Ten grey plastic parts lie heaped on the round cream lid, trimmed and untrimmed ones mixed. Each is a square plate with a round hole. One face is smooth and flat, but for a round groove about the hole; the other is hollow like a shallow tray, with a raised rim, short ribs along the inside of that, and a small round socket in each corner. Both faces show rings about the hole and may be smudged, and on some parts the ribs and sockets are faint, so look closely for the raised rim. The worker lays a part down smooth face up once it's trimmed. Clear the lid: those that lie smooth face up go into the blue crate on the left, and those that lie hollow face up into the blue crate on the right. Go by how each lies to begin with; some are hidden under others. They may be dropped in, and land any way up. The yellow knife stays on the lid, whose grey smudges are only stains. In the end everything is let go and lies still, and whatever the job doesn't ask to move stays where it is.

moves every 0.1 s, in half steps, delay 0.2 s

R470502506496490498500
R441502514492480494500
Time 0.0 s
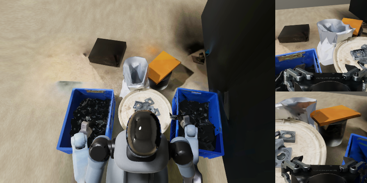C561 R593837386484561578597495524104e592782242 L426800363523555581596499474104e437762215

R429498520492474492500
R427496520492474494500
R427500518492476494500
R429500516494476494500
R429502516492476492500
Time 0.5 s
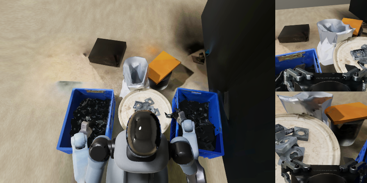C561 R579838390473567569591493541104e599783249 L426800363523555581596499474104e437762215

R431504518492476492500
R431500518494476494500
R433504516492478494500
R431506518492478494500
R433506518492478494500e519500577
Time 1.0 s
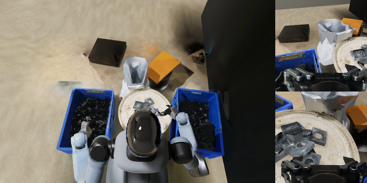C561 R561838394464574557580492560104e605784263 L426800363523555581596499474104e437762215

R435506518492478492500e515500575
R431506518492478492500
R433508518492480494500
R429508516490484497500
R423502521492486498500e409534556
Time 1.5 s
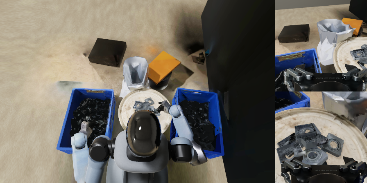C561 R545840398458580544565492576104e604786281 L426800363523555581596499474104e437762215

R433504524494484496500
R433510518494484496500
R433514518494484496500
R435514514494484496500
R461508510496490498500
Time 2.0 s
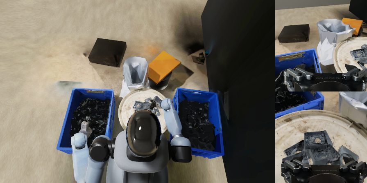C561 R527842402456584532553496585104e586794294 L426800363523555581596499474104e437762215

R468512508496494498500
R470516508498494498500
R466512506498494498500
R478512505498496498500
R480508505498496500500
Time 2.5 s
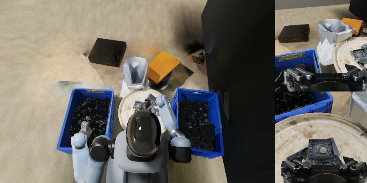C561 R517845405455585526546497589104e581793303 L426800363523555581596499474104e437762215

R484508505
R484506505498496498500
R484506503
R484506505500496500500
R486506503
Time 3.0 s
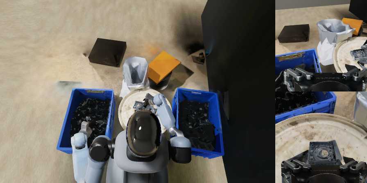C561 R513847406455586523543498590104e579792306 L426800363523555581596499474104e437762215

R492504502
R494500500
hold
hold
hold
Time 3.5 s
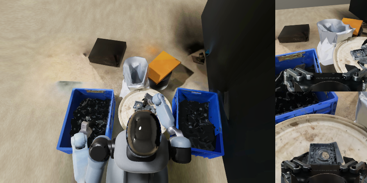C561 R511848406455586523542499591104e578792308 L426800363523555581596499474104e437762215

R490514503
R486526505
R486530501
R490524501
R492518500
R494516500
R494516502
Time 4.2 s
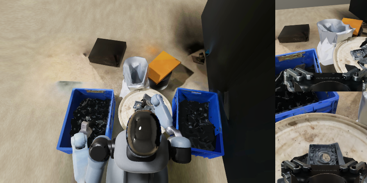C561 R508853407454586523542498591104e575793308 L426800363523555581596499474104e437762215

R492514502
R494514502
R494510500
R498506500
Re510496505
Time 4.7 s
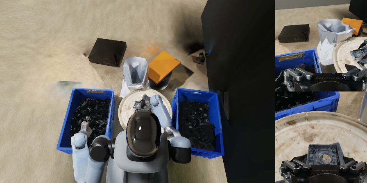C561 R507856408454586523542498591104e573793308 L426800363523555581596499474104e437762215

Re510496505
R504502500
hold
hold
hold
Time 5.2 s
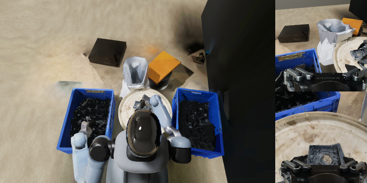C561 R506857408454586523542498591104e574793309 L426800363523555581596499474104e437762215

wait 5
R502500500500500498460
R500500500500500498460
R500498502500500500460
R500498502500500500460
R500498502500500500460
R500498500500500500460
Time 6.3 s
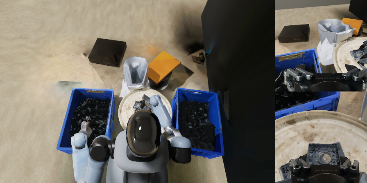C561 R507857408455586523542498591081e574793309 L426800363523555581596499474104e437762215

R498480500
R498460500
R524434503502504500490
R550418501502508500490
R580418501502514500490
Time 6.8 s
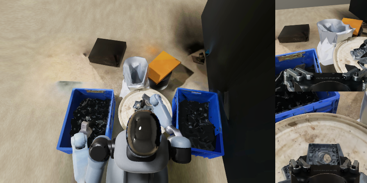C561 R507852407456587522543499590081e575793309 L426800363523555581596499474104e437762215

R584422497502518504490
R590430497502520502490
R588434497502520502490
R546458499502512504490
R514486501
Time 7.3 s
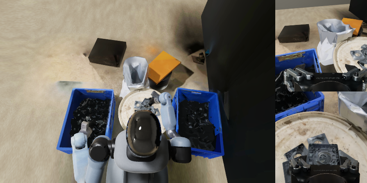C561 R529834406460587528554498584081e571795302 L426800363523555581596499474104e437762215

R496500496
hold
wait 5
R530506498500506500490
R560512496500514500490
R574514496500516498490
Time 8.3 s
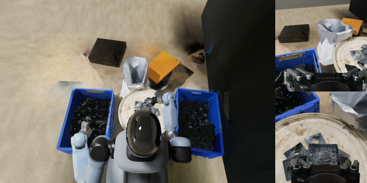C561 R533831406460587530558498582081e570796300 L426800363523555581596499474104e437762215

R572512496500516498490
R572512496500516498490
R572514496500516498490
R572512496500514500490
R574512496500514500490
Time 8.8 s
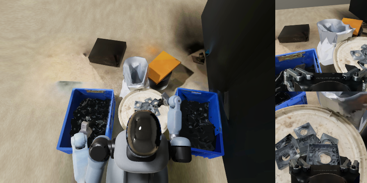C561 R550834405466587535568497573081e573797294 L426800363523555581596499474104e437762215

R574514496500514498490
R572516496500514498490
R574514496500514498490
R574514496500514498490e533496482
R572514496500512498490e537494482
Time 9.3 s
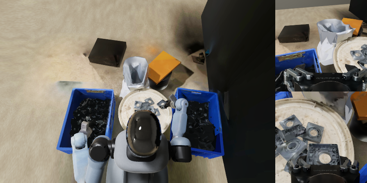C561 R567837403471587539577497564081e576797290 L426800363523555581596499474104e437762215

R576516491500512498490
R572516494500514498490
R572516494500512498490
R574514496500510500490e534492492
R576514495500512500490e536490492
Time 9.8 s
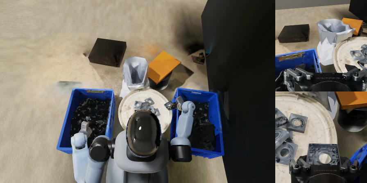C561 R585841402477587543584496554081e582796287 L426800363523555581596499474104e437762215

R576516493498510498490
R572516494498510498490
R574512496500510498490
R572510498502508500490
R574512498502506500490
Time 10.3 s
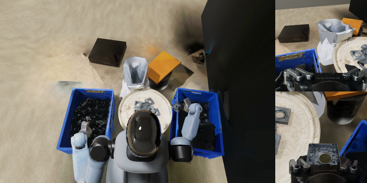C561 R603844400481588544589496546081e588794286 L426800363523555581596499474104e437762215

R574512498500506500490
R572510498500506500490
R574510498500506498490
R568510498
R542506499
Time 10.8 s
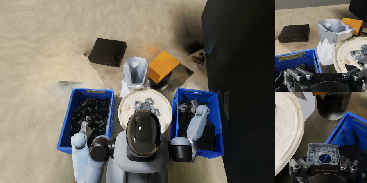C561 R620847399484588545591495541081e593792287 L426800363523555581596499474104e437762215

R536504500500502500490
R534504502
R538502502
R530502502
R526500500
